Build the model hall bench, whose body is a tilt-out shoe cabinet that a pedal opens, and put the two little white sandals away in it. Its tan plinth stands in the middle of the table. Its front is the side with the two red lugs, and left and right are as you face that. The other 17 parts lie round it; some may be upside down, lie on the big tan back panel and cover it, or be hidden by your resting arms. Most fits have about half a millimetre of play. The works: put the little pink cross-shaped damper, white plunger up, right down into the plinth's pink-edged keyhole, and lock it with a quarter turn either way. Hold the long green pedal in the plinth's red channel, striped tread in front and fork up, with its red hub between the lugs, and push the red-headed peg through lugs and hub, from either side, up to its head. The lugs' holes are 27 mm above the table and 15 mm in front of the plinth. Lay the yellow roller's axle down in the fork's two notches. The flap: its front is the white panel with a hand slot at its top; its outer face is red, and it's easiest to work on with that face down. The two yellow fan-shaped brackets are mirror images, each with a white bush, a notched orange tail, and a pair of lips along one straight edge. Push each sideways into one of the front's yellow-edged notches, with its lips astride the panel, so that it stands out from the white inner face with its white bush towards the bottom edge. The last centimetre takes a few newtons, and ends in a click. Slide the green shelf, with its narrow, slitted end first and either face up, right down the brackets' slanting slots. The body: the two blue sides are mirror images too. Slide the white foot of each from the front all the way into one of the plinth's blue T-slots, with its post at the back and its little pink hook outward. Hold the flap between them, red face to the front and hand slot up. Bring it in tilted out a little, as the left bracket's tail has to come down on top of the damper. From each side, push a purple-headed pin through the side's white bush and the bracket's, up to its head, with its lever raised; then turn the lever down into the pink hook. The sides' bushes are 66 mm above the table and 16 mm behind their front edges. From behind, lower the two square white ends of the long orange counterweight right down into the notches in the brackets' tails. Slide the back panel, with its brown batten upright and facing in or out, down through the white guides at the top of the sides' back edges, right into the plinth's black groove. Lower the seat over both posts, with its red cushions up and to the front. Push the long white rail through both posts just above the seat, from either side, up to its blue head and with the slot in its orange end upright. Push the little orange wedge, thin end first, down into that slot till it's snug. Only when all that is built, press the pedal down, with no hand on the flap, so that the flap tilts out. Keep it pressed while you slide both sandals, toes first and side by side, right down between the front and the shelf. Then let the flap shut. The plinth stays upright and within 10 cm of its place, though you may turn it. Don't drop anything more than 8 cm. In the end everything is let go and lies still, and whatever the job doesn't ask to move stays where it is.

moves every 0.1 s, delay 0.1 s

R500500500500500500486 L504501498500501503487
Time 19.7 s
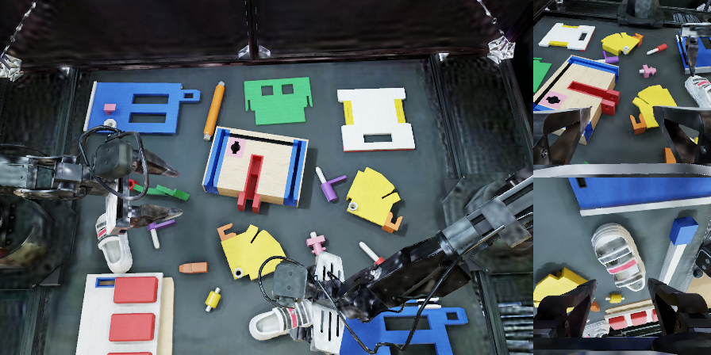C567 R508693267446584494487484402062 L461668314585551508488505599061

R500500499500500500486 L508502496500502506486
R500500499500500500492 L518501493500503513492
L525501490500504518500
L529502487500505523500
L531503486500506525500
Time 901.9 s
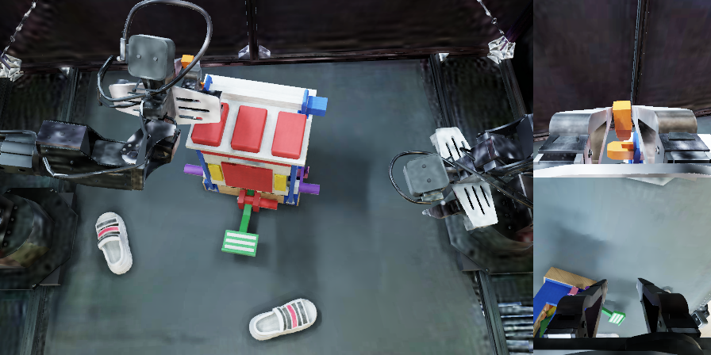C567 R561665308467594499520506402035 L469633356517529594402503517016

R501507501500500497500 L503500506503499500490
R501507500500500497500 L503500506503499500490
R502507500500500497500 L502501506503499501490
R502507500500500496500 L502501506503499501490
R502507501500500496500 L502500506503499500490
R501507501500500497500 L502501506503499501490
R501507501500500497500 L502500506503499501490
R501507500500500497500 L502501506503499501490
R501507500500500497500 L503501506503499501490
R501507501500500497500 L502501506503499501490
R501507501500500497500 L503501506503499501490
R501507501500500497500 L502501506503499501490
R501507500500500497500 L502500506503499500490
R501508500500500496500 L502501506503499501490
R501507501500500497500 L503500506503499501490
R502507501500500496500 L502501506503499501490
R501507501500500497500 L502501506503499501490
R501507500500500497500 L503501506503499500490
R501507500500500497500 L502501506503499501490
R502507500500500496500 L503501505503499501490
R502507501500500496500 L502501506503499501490
R501507501500500497500 L502501506503499501490
R501507501 L502500506503499501490
R501507500500500497500 L503501506503499500490
R501507500500500497500 L503501506503499501490
R501507500500500497500 L502501506503499501490
R502507501500500496500 L503497508503499499490
R502507501500500496500 L503494509504500497490
R501507500500500497500 L503501509504500498490
R501507500 L502508509503499500490
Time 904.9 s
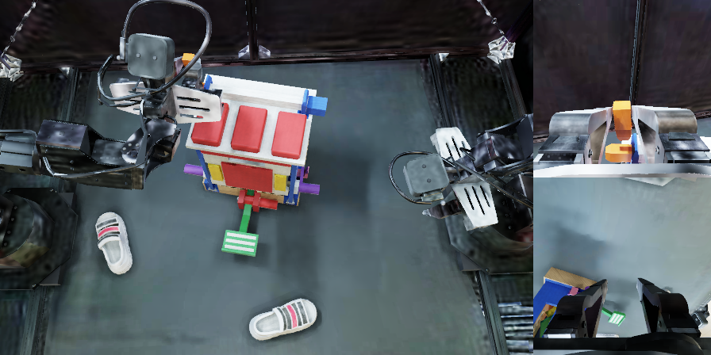C567 R561665308467594499520506402035 L469632356519528594402504518016

R501507501500500497500 L500510508503499502490
R502507500500500496500 L501511506503499503490
R502507500500500496500 L502513504503499503490
R501507501500500497500 L502511503503499503490
R500506501 L502512504503499503490
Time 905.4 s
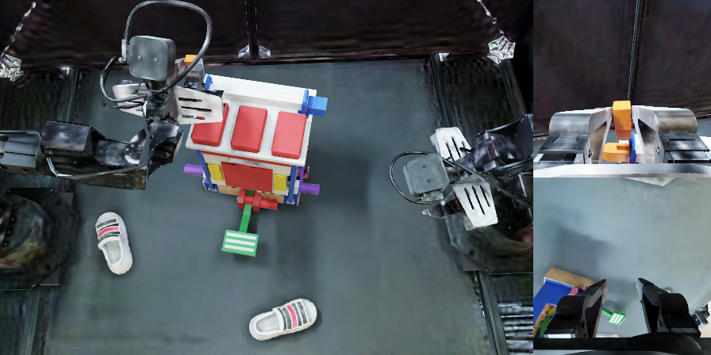C567 R561665308467594499520506402035 L470634356519528594402505518016

R501507501 L502513504503500503490
R501507500500500497500 L501512504503499502490
R501508500500500496500 L502511504503500502490
R502507500500500496500 L501508505503499502490
R501507500500500497500 L501504507503499502490
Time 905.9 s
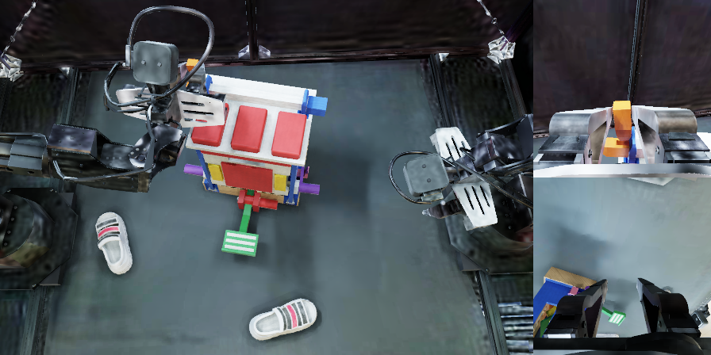C567 R561665308467594499520506402035 L470636356518528594402506518016

R501507501500500497500 L501503506503499502490
R501507500500500497500 L500504506503499502490
R501507500500500497500 L501504505503499502490
R501507500500500497500 L501504506503499502490
R501507500500500497500 L501504506503499502490
R501507500500500497500 L501503506503499502490
R502507500500500496500 L501504505503499502490
R501507501500500497500 L501505505503499502490
R501507501500500497500 L501503506503499502490
R501507500500500497500 L502504506503499502490
R502507500500500496500 L501504505503499502490
R502507500500500496500 L501504505503499502490
R501507500500500497500 L501503506503499502490
R501507500 L501504505503499502490
R501507500500500497500 L501503505503499502490
R501507500500500497500 L501504506503499502490
R501507500500500497500 L502503505503499501490
R502507500500500496500 L502503506503499501490
R502507500500500496500 L502504505503500502490
R501507500500500497500 L502504505503499502490
R501507500 L502503505503499502490
R501506500 L501503505503499501490
R501507500500500497500 L501502506503499501490
R502508500500500496500 L502503505503500501490
R501507500500500497500 L502503505503500502490
R501507500500500497500 L501503504503500501490
R502507500500500496500 L500503502
R501507500500500497500 L501506502503501501490
R502507500500500497500 L502509502503501502490
R501507500500500497500 L502508503503500502490
R501508500500500496500 L501507503503500502490
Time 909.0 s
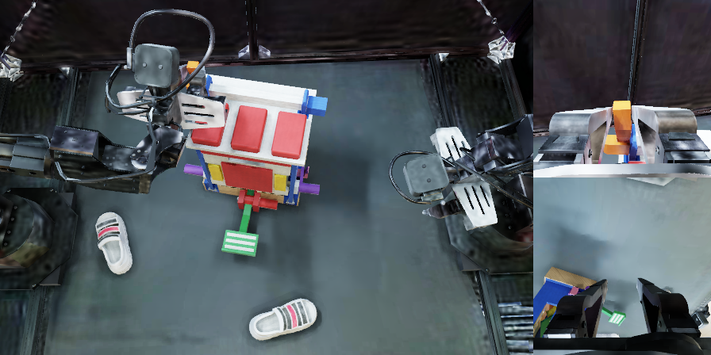C567 R561665309467594499520506402035 L470637356518528594402505517016

R501508500500500496500 L502509503503500502490
R501507500500500497500 L502511503503500502490
R501507500500500497500 L502512503503500503490
R501507500500500497500 L501511503503500503490
R501506500500500497500 L502509503503500502490
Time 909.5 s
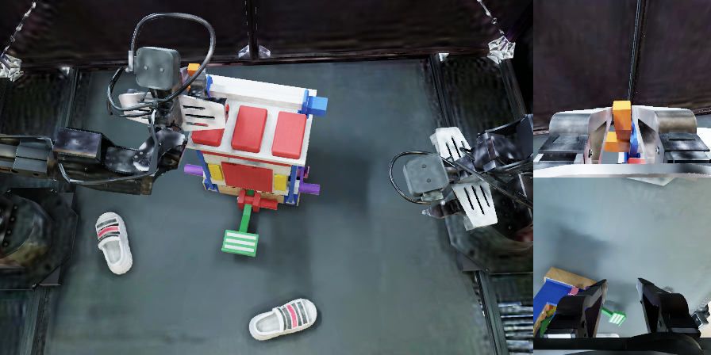C567 R561665309467594499520506402035 L470639356518528594402506517016

R501507500500500497500 L502506505503500502490
R501507500500500497500 L501504506503499502490
R502507500500500496500 L501505506503499502490
R501507500500500497500 L501505505503500502490
R501507500500500497500 L501504505503500502490
R501506500 L501504505503500502490
R501507500500500497500 L501504505503499502490
R501507500500500497500 L501505505503499502490
R502507500500500496500 L501505505503500502490
R502507501500500496500 L501504505503499502490
R501507500500500497500 L501505505503499502490
R501506500 L502504505503500501490
R501507500 L502505505503500502490
R501507500500500497500 L501504505503500502490
R501507500500500497500 L501504505503499501490
R501506500500500497500 L500504505503499502490
R501507500500500497500 L501504505503500502490
R501507500500500497500 L501504505503500502490
R501507500500500497500 L501504505503499502490
R501507500500500497500 L501505505503499502490
R502508500500500496500 L501504505503500502490
R501507500500500496500 L502504504503500502490
R501507500500500497500 L501504505503500501490
R501507500500500497500 L501503505503500502490
R501507500500500497500 L501504505503500502490
R501507500500500497500 L501504505503499502490
R501506500500500497500 L501504505503499502490
R501507500500500497500 L500505503503500501490
R502507500500500496500 L500506502503501502490
R502507500500500496500 L500509502503501503490
R501507500500500497500 L501512503503501503490
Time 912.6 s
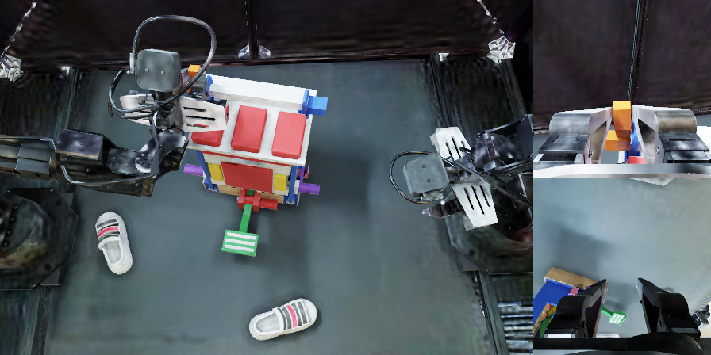C567 R561665309467594499520507402035 L470640356518528594402506517016

R501507500500500497500 L501512503503500502490
R501506500500500497500 L500512504502500502490
R501507500500500497500 L500513505502500503490
R501507500500500497500 L499513507502499503490
R501506500500500497500 L499513506502499503490
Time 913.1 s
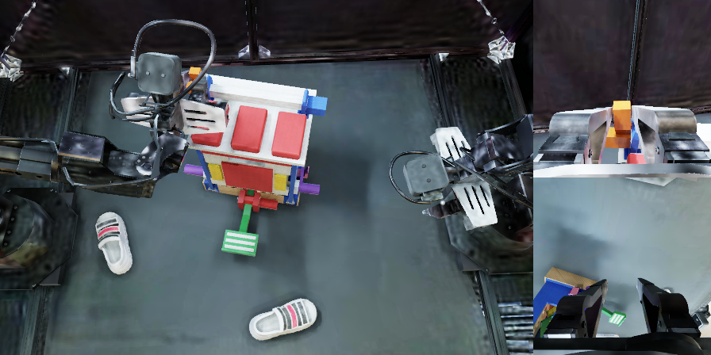C567 R561665309467594499520507402035 L470641356519528594402506518016

R501507500500500497500 L499513506502499504490
R501507500500500497500 L500511506502499503490
R501507500500500497500 L501507505502499502490
R501507500500500497500 L501508505502499502490
R501507500500500497500 L500508506502499502490
R502507500500500496500 L501508505502499503490
R502507500500499496500 L501509504502499503490
R501507500500500497500 L501508505
R501507500500500497500 L501509505
R501507500500500497500 L501508505
R501507500500500497500 L501509505
R501507500500500497500 L501508505
R501507500500500497500 L501509505
R502507500500500496500 L501508505
R501507500500500497500 L501508505
R501507500500500497500 L500509505
R501507500500500497500 L501508505
R501507500500500497500 L501508505
R501507500500500497500 L501508505
R501507500499500497500 L501508505
R501507500500500497500 L501509505
R502507500500500496500 L501509505
R502507500500500496500 L501508505
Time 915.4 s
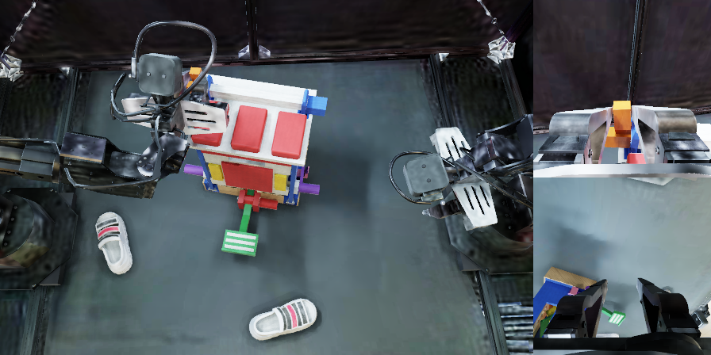C567 R561665308467594499520506402035 L470641357519527594402506518016

R501507500500500497500 L501508504
R501507500500500497500 L501508505
R501507500 L501508505
R501506500 L501508504
R501507500 L501508505
R501507500500500497500 L500511503
R501506500 L500513502501500503490
R501507500500500497500 L500514502501501503490
R501507500500500497500 L499515503501500502490
R501507500500500497500 L498516503
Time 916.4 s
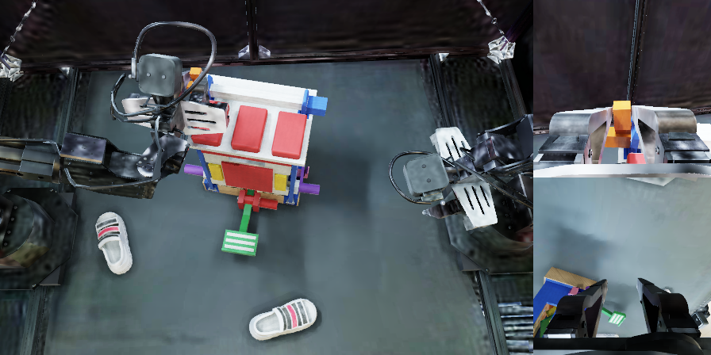C567 R561665309467594499520506402036 L470641357519527594402506518016

R501507501500500497500 L498515503
R501507500500500497500 L498516502501500503490
R501507500500500497500 L499514503
R501507500500500497500 L499512505501499502490
R502507500500500497500 L499511505
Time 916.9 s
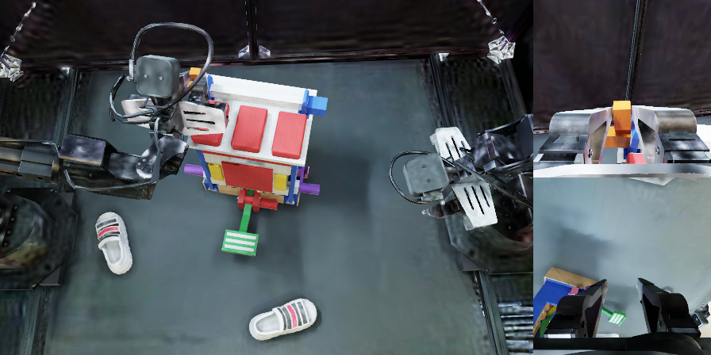C567 R561665309467594499520506402036 L470641357520526595402508518016

R502507500500500496500 L499512504501499503490
R501507500500500497500 L499511504501499503490
R501507501500500497500 L499512505501499503490
R501506500500500497500 L500511505501499503490
R501507500500500497500 L500511504501499503490
R501507500500500497500 L499512505501499503490
R501507500500500497500 L500512504501499503490
R502507500500500496500 L499512505501499503490
R501507500500500497500 L499512504501499503490
R501507500500500497500 L500512504501499503490
R501506500 L500511504501499503490
R502507500500500496500 L499512505501499503490
R502507500500500496500 L500512504501499503490
R501507500500500497500 L500511504501499503490
R501507500 L499511505501499503490
R501507500500500497500 L499512505501499503490
R501507500500500497500 L500511504501499503490
R501507500500500497500 L499512504501499503490
R501507500500500497500 L500511504501499503490
R501508500500500496500 L500511504501499503490
R501508500500500496500 L499512504501499503490
R501506500 L500511504
R501506500500500497500 L499512504501499503490
R501507500500500497500 L499511505501499503490
R501506500500500497500 L500507506502499503514
R501507500500499497500 L501502507503499501513
R502507500500500497500 L501503507503499501510
R501507500500500497500 L500503507503499502500
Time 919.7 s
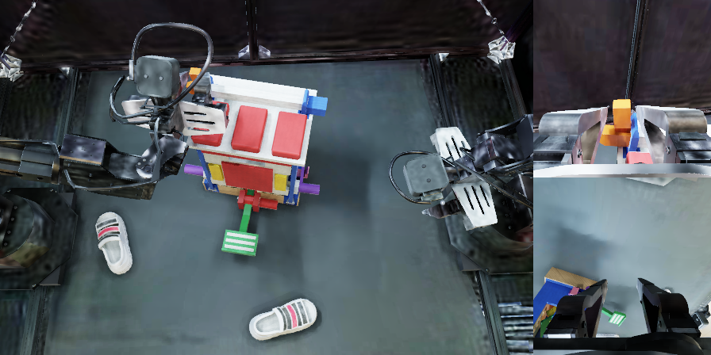C567 R561665309467594499520506402036 L470642356520526594402509518027

R501507500500500497500 L501502506503499502500
R502507500500500496500 L500502507503499501500
R502507500500500496500 L501503507503499501500
R502508500500500496500 L501503507503499502500
R501507500500499497500 L501504507503499502500
R501507500500500497500 L500503507503499501500
R501507500 L501503507503499501500
R501507500500500497500 L501503507503499501500
R501507500500500497500 L500503507503499502500
R500506500 L500503507503499502500
R501507500500500497500 L501503506503499502500
R501507500500500497500 L501503507503499501500
R501507500500500497500 L500503507503499501500
R501507500500500497500 L500503507503499501500
R501507500500500497500 L500503507503499502500
R501507500500500497500 L500504507503499502500
R501507500500500497500 L501503507503499501500
R501506500500500497500 L500502507503499501500
R501505500 L500502506503499501500
R501505500 L501503506503499502500
R501506500 L500503507503499502500
R501505500 L500503507503499501500
R501504499 L500503507503499501500
R501504500 L500499506
R501505500 L499495507
R501505500 L499490507
R501505500 L499485506
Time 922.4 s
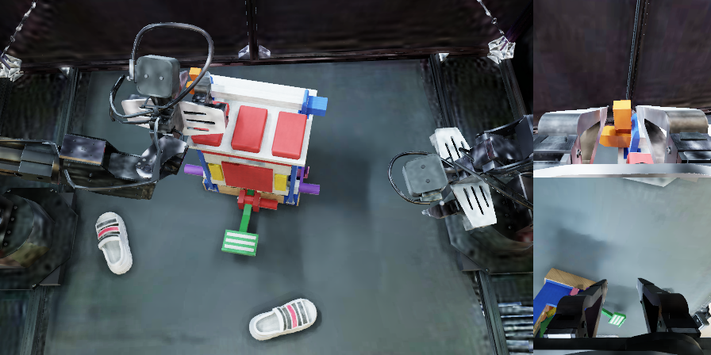C567 R561666309467594500520507402036 L470641357520526594402508518027

R501505500 L498485507503498499500
R501505500 L499487506503499499500
R501505500 L501494507
R501505500 L502498507502499501500
R501505500 L502499507
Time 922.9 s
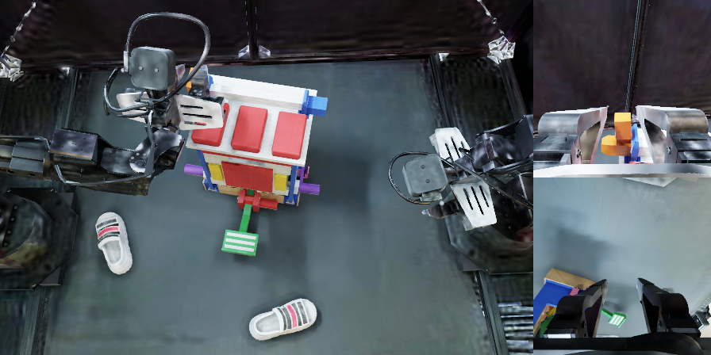C567 R561666309467594500520506402036 L470638357519526595402508518027

R501504499 L502500506
R501504500 L501500507503499501500
R500505500 L502500506503499501500
R501505499 L501500507503499501500
R501504499 L501500506503499501500
R501504500 L502500506503499501500
R501504500 L502500506503499501500
R501505500 L502500506503499501500
R501505500 L501500507503499501500
R501504500 L501500507503499501500
R501505500 L501500507503499501500
R501505500 L502500506503499500500
R501505500 L502500506503499500500
R501505500 L501500507503499501500
R501505500 L501500507503499501500
R501505500 L502500506503499501500
R501505500 L501499507503499501500
R501504499 L501501507503499501500
R501505500 L501500507503499501500
R501504500 L502501506503499501500
R501504500 L501500507503499500500
R501504500 L501501506503499501500
R501505500 L502500506503499501500
R501504500 L502500506503499501500
R501504500 L501497506503499500473
R501504500 L501495506503499499473
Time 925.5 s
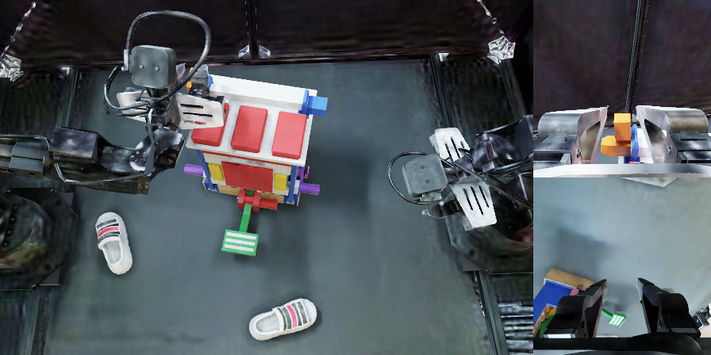C567 R561666309467595500520506402036 L470637357519527594402508518021

R501505500 L501496506503499499486
R501504500 L500496506503499499500
R501505500 L500501506503499500500
R501505500 L500506506503499502500
R501505500 L501508507503499502500
R501504500 L501510507503500502500
R501505500 L501512506503500502500
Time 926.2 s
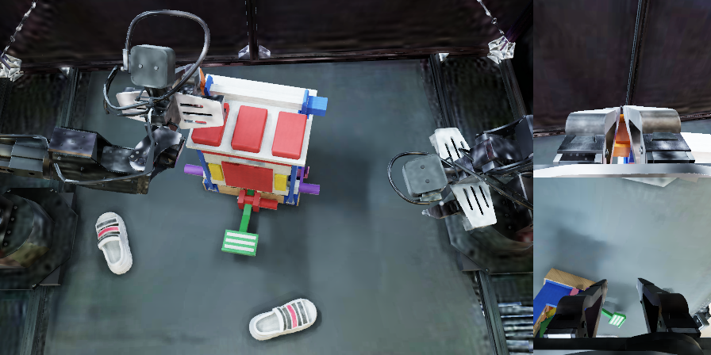C567 R561666309467595500520506402036 L470637357519526594402509518000

R501505500 L500514506503499502500
R501505500 L499515507503499503500
R501505500 L499518506502499504500
R501505500 L499519506502499504500
R501504500 L499520505501499504500
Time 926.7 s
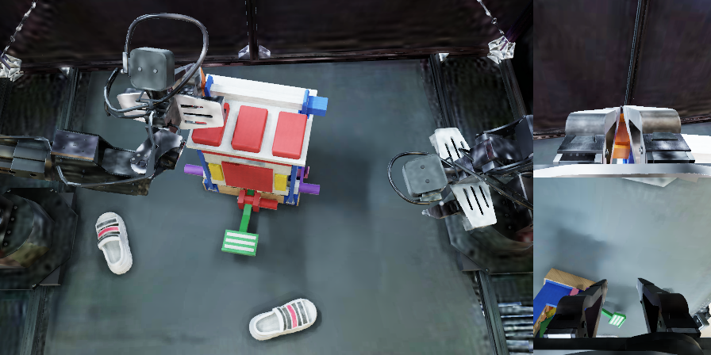C567 R561666309467595500520506402036 L470637357520524595402510518000

R501505500 L500517506501498504500
R501505500 L501515505501498504500
R501505500 L500515505500499504500
R501505500 L501515505500499503500
R501504500 L501515505500499503500
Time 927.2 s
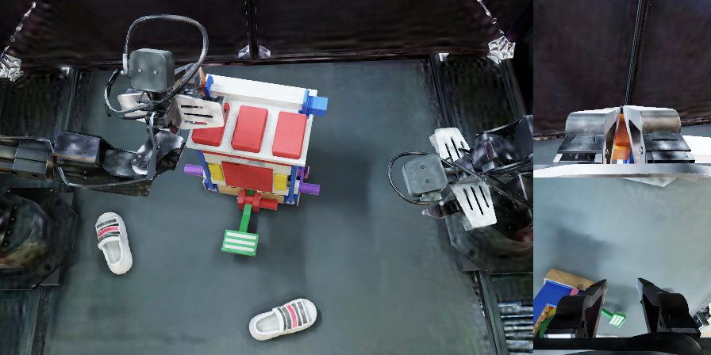C567 R561666309467595500520506402036 L470637357520523595402510518000

R501504500 L500516505500499504500
R501504500 L501515505500499504500
R501504500 L501515505500499503500
R501505500 L501515505500499503500
R501505500 L500516505500499504500
R501504500 L501516505500499504500
R501504500 L501515505500499503500
R501504500 L500517505500499504500
R501504500 L501516504500499503500
R501505500 L500516505500499504500
R501505500 L500516505500499504500
R501504500 L501515504500499504500
R501504500 L501515505500499504500
R501504500 L500516505500499504500
R501505500 L501515505500499503500
R501504500 L501515505500499503500
R501505500 L501515505500499504500
R500504500 L500517505500499504500
R501504500 L500516505500499504500
R501505500 L501516505500499504500
R501504500 L501516505500499504500
R501505500 L500516505500499504500
R501505500 L499516505500499504540
R501505500 L499516505500499504540
R501505500 L499506504501499502540
R501505500 L501493503503500500530
R501504500 L500486499504500499516
R501503500 L499482493504501499506
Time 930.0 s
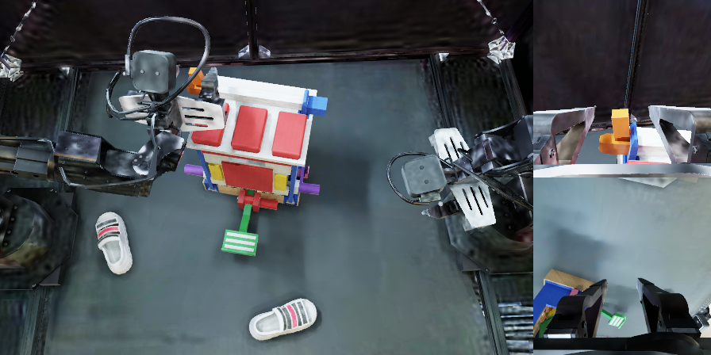C567 R561666309468595500520506402036 L470639357520525595402510518056

R501503500 L499490474503509500500
R500503500 L499498458501516501500
R501503499 L501517441500524504500
R501503500 L502531432500530506500
R501503500 L504542430500532508500
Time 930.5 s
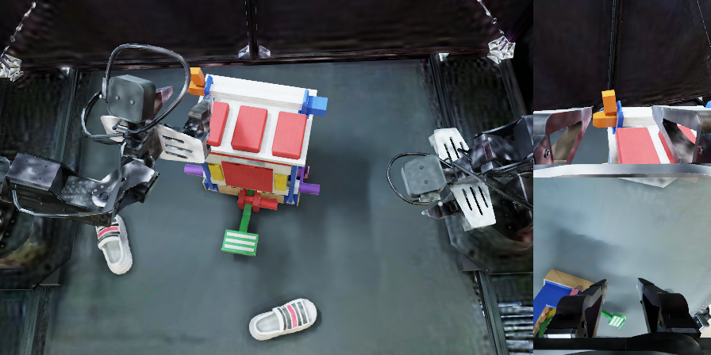C567 R561666309468595500520506402036 L470637340539526588408510538059

R501503500 L503547430500531509500
R501503500 L504553432501529510500
R501503500 L505556433501528511500
R502504500 L505558434501527512500
R501503500 L505560435501525513500
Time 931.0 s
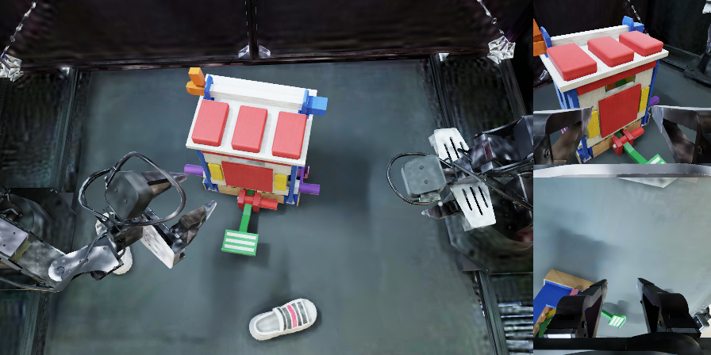C567 R561666309468595500520506402036 L472657308571537560434504575059

R501503500 L507558435501522512500
R501503500 L509556434500520512500
R501503500 L512557436499518511500
R501503500 L514558437498516510500
R501503500 L516558445498512509500
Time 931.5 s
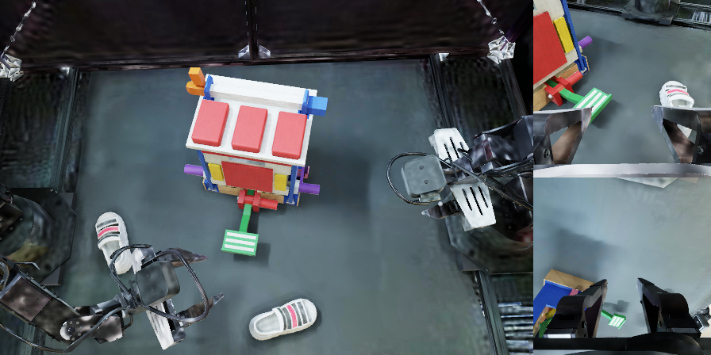C567 R561666309468595500520506402036 L476680278578552534461498592059

R501503500 L518556452498510509500
R501503500 L517544470499505506500
R501503500 L516533485499502504500
R501503500 L510518496
R500503500 L506510502
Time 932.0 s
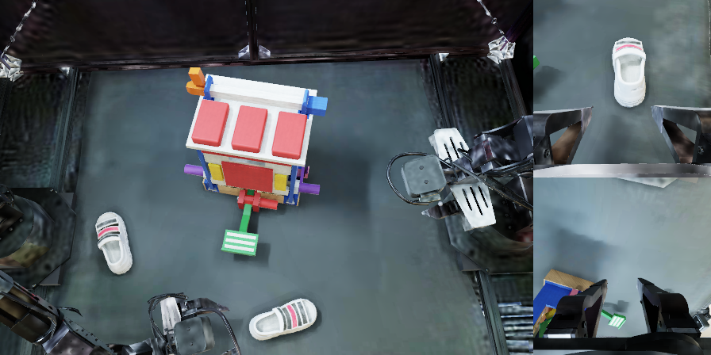C567 R561666309468595500520506402036 L483698261575562523471499596059

R501502500 L504506505
R501503500 L504506506
R501503500 L504505507
L504504506
L504505507
L503506507
L504505507
L503505507
L503505507
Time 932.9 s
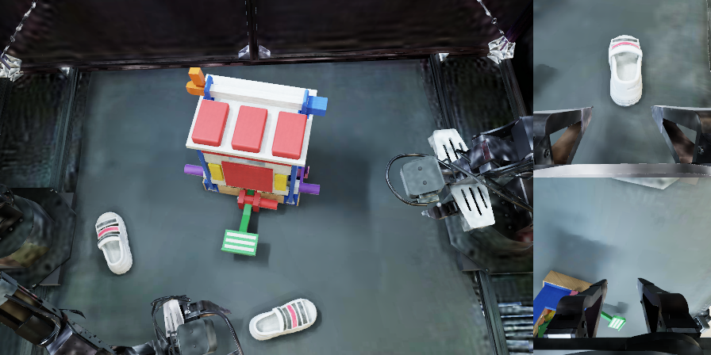C567 R562667309469595500520506402036 L483699260575562523472500596059

L503504505
L502504504
L502503505
L502503505
L502503504
L502503504
L501504504
L502503504
L502503504
L501503504
L502504505
L502503505
L502503505
L502503504
L502503504
L501503504
L504502500
L506501497501500499500
L512505499
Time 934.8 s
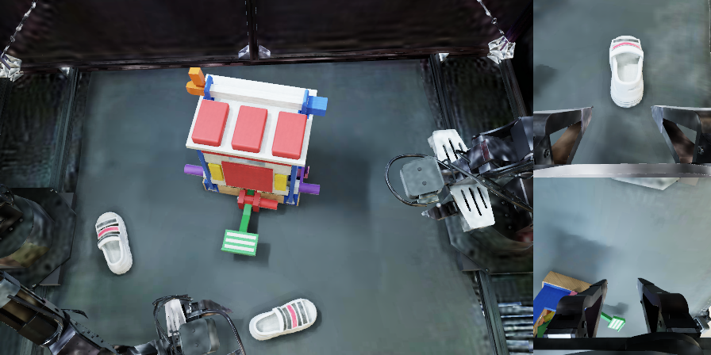C567 R562667309469595499520506402036 L484699260575562523471500596059

L516510503
L518514505
L520515509
L519514509
L517512507
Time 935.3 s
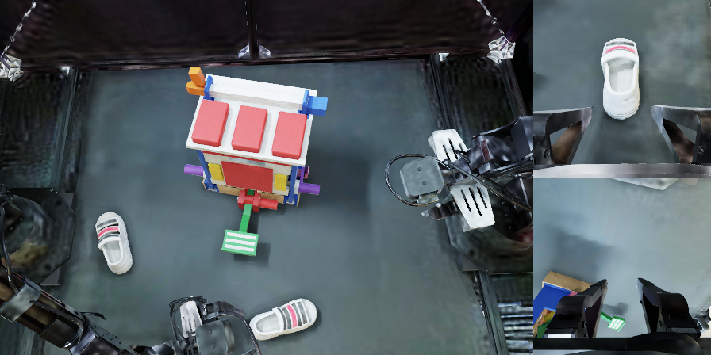C567 R562667309469595499520506402036 L490703261576561523472499596059

L512510505
L510509505500499499500
L509508505
L509508506
L507505506
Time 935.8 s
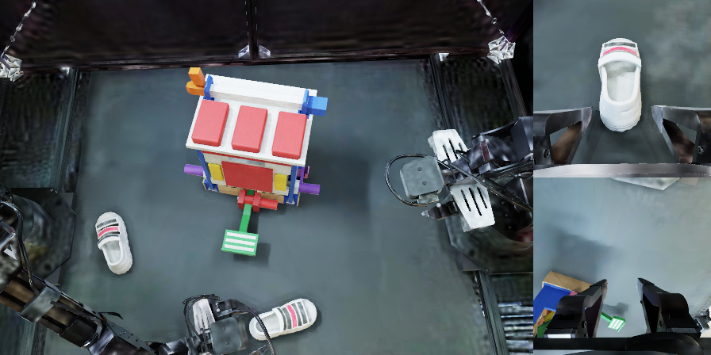C567 R562667309469595499520506402036 L494706262576561523472500596059

L505505505
L505504505
L503506506501499501500
L501507508
L500506507
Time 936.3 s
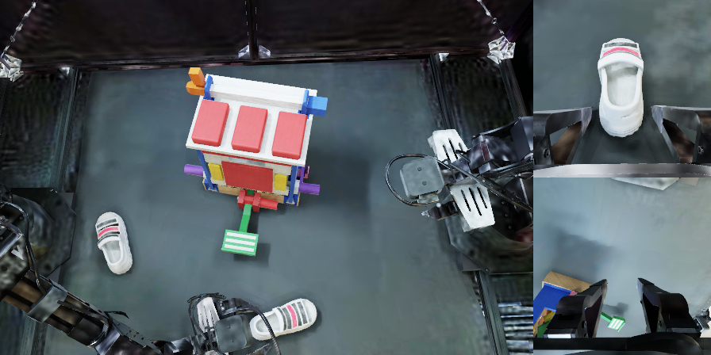C567 R562667309469595499520506402036 L496707263576561523471500596059

L500504507
L500504506
L500504505
L500504506
L500505506
L499505507
L499504506
L499505506
L499504506
L500504506
L500504506
L500504506
L500504506
L499505505
L500504506
L499503504
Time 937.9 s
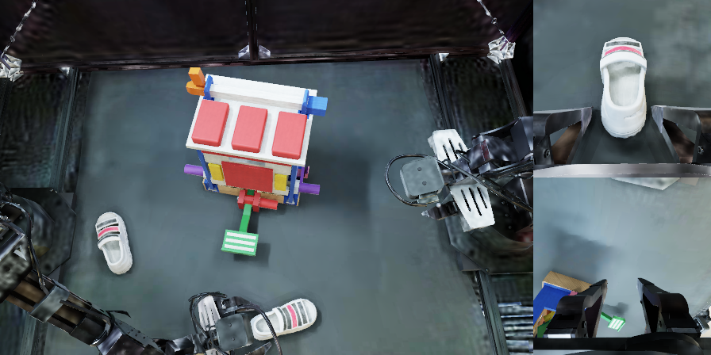C567 R562667309469595499520506402036 L496708263576561523471499596059

L498503504
L498502503
L498503503
L498502503
L498503503
L498502503
L498503503
L498502503
L498503504
L498503503501500501460
L498502503501500501460
L498502503501500501460
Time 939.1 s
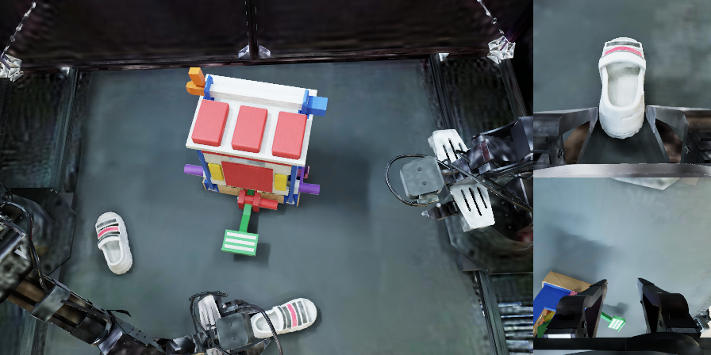C567 R562667309469595499520506402036 L496708263576561524471500596045

L499502503501500501460
L498503504501500501460
L499502502
L498503503
L498503504
L498502503
L499502503
L499502502
L498503503
L499502502
L499501503
L498503503
L499502502
L499502503
L498503503
L499502503
L499502503
L499502502
L498503503
L498503503
L499501503
L498503503
L499502502
L499502503
L498503503
L498503503
L498503503
R501500499499500499464 L500494498500500500490
R501500498499500499464 L500486494500500499490
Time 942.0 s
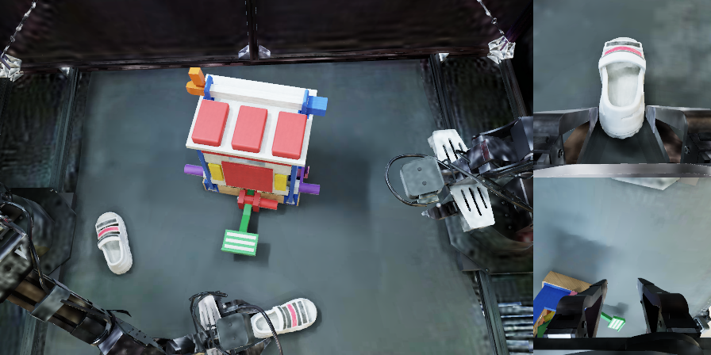C567 R562667309469595499520506402029 L496708263576561524471499596045

R501500498499500499479 L501472494498498498490
L501460496497496498490
L500441503494489498490
L498431511492483499490
R498498495501496500500 L493426517487478502490
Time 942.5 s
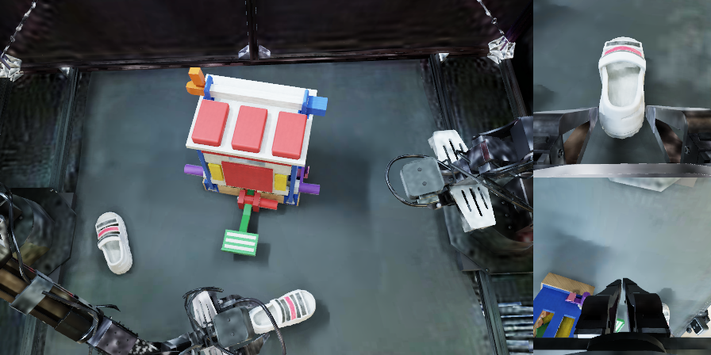C567 R562667308470595499520505402000 L495696266572563530463499593045

R496496491502491501500 L488426521483475506490
R491493479505480500500 L486426526478475509490
R486489470508472501500 L485427528475476511490
R477490462511467499500 L485428529471480512490
R470491459513466497500 L484429528468483513490
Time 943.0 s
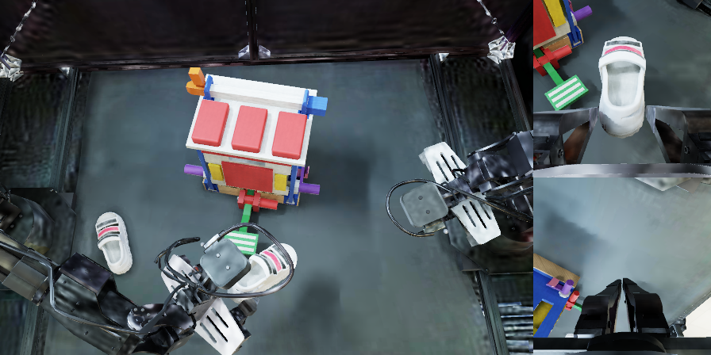C567 R560666303471596498538510408000 L489670275553578535434511575045

R458495461516468496500 L485430529467488511490
R450496463517472497500 L485433530467491509490
R442501469518477498500 L488445530470494506490
R438504473518480499500 L490455528473497504490
R432508481519483500500 L496472520481498502490
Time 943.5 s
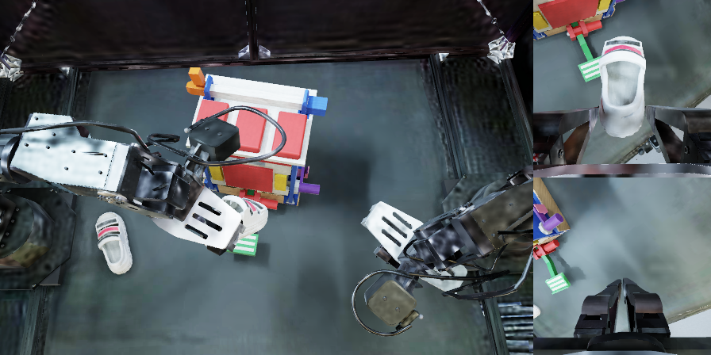C567 R540667285477597511578525443000 L481644291530595498417527549045

R429511485519485500500 L500484513488499501490
R425515495519487500500 L501493504494500500490
R423518502519489501500 L501499501497500500490
R426523515520491500500 L503499500
R430527525520492499500 L503500500
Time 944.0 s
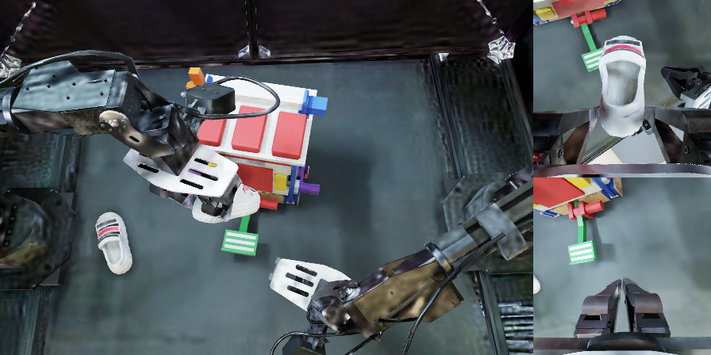C567 R508677280475591535589535471000 L479640296527595485415531543045

R444525533519493498500 L503499500
R455523537517495497500 L503499500
R470516534514496497500 L503500500
R481510531511498497500 L503500500
R489502521508498498500 L502500500
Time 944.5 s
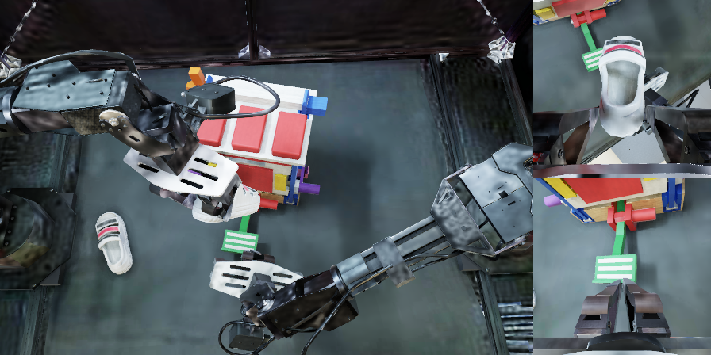C567 R488693294478581555594533488000 L479639296528595485415531543045

R492496513505499500500 L502499500
R495489505502499502500 L502499500
R497485501501499503500 L503499500
R496483500500499504500 L502500500
R497485500500499503500 L503499500
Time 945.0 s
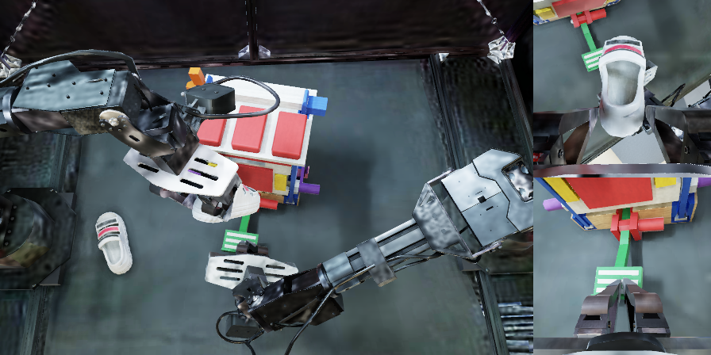C567 R487696298480578560595531492000 L479639296527595485415531543045

R497484499500499503500 L503500500
R498484500500499503500 L503500500
R497483500500500503500 L503499500
R497484499500499503500 L503499499
R498484500500500503500 L502499500
R497484500500499503500 L503499500
R497483499500499504500 L503499500
R497484500500500503500 L503500500
R498484500500500503500 L503500500
R497484500499500503500 L502499500
R497484499499499503500 L502499500
R497485499499499503500 L503499500
R497484500500500504500 L503499499
